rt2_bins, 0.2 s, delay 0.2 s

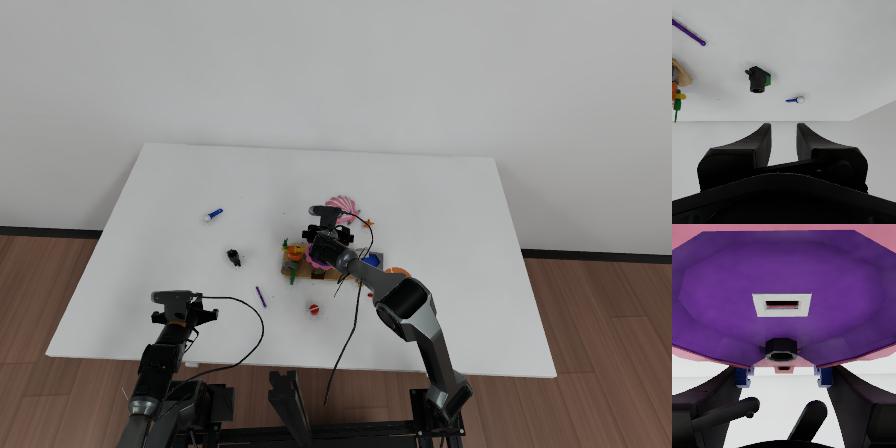R 461 -22 123, 68 -5 -73, 8 100 0, 68. L 216 314 175, 81 7 -58, -7 100 2, 20. Camera -156 -22 1053, 57 -2 -82, 1 -100 3

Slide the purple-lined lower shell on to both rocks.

0 128 128 128 128 128 128 85 128 128 128 128 128 128 204
